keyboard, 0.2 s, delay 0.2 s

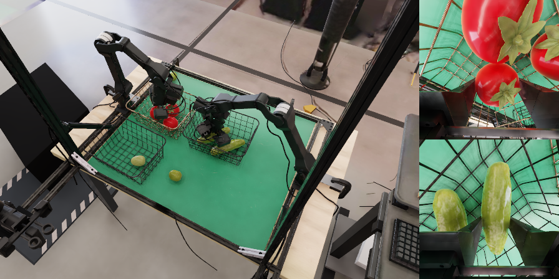R 24 1053 800, -5 99 14, -42 -15 90, 44. L -254 1053 935, -20 98 -5, 27 1 -96, 64. Camera 1093, 0 81 59, 100 0 0

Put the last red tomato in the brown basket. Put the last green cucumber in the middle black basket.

R> x44 L> a1 x39
